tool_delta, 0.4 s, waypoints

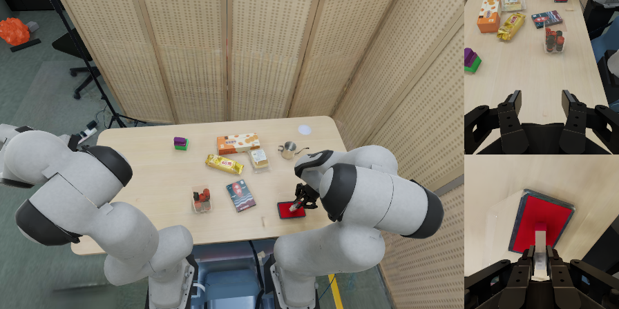R 316 1051 421, -34 93 -16, 42 0 -91, 13. L -486 841 478, 68 73 6, 9 0 -100, 51. Camera 1131, 1 84 55, 100 -2 0

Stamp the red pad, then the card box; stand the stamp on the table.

R466492436498501498487 L502501500500500500501
